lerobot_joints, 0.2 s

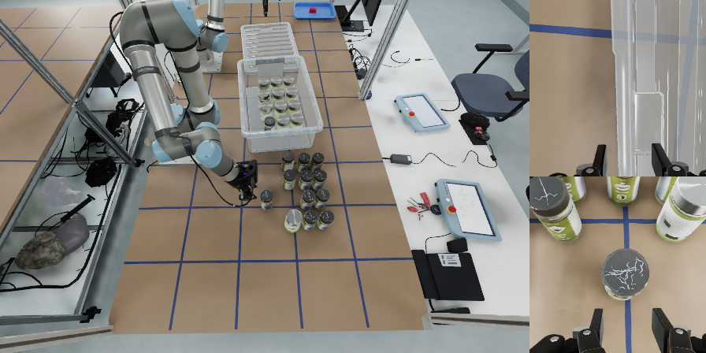R joints 19 -90 127 -136 -66 -69, 371 -718 144, 41 0 -91, 0 -100 0, 46. L joints -33 -113 -100 -58 90 51, 432 801 97, 0 -1 -100, 9 -100 1, 44. Camera 427 -1133 997, -1 50 -87, 100 -1 -2
{"right_j1.pos": 19.0, "right_j2.pos": -89.9, "right_j3.pos": 127.1, "right_j4.pos": -135.6, "right_j5.pos": -66.2, "right_j6.pos": -68.9, "right_grip.pos": 53, "left_j1.pos": -32.8, "left_j2.pos": -113.0, "left_j3.pos": -99.7, "left_j4.pos": -57.5, "left_j5.pos": 89.6, "left_j6.pos": 51.3, "left_grip.pos": 50}

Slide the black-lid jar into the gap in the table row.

{"right_j1.pos": 19.0, "right_j2.pos": -89.1, "right_j3.pos": 127.7, "right_j4.pos": -137.1, "right_j5.pos": -66.1, "right_j6.pos": -68.9, "right_grip.pos": 53, "left_j1.pos": -32.8, "left_j2.pos": -113.0, "left_j3.pos": -99.7, "left_j4.pos": -57.5, "left_j5.pos": 89.6, "left_j6.pos": 51.3, "left_grip.pos": 50}
